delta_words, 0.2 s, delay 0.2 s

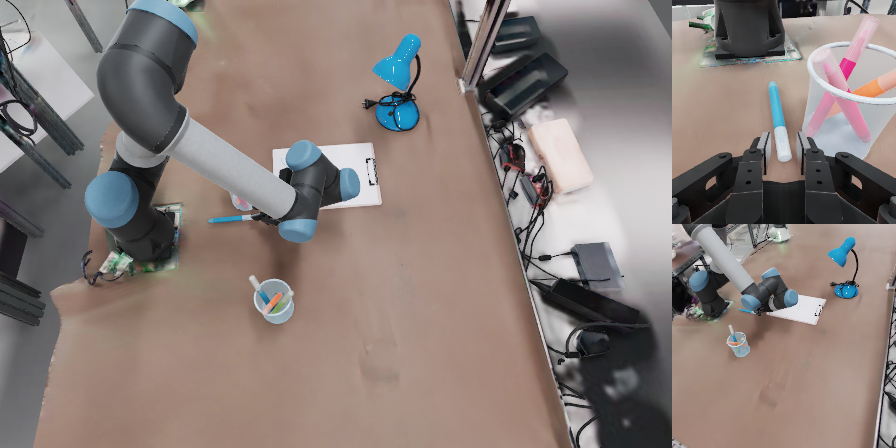R -207 1037 560, -84 54 3, 4 0 100, 25. Camera 1081, 0 89 45, 100 0 0

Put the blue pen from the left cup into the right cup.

R left 13 down 22 near 2 tipaway 0 close 1
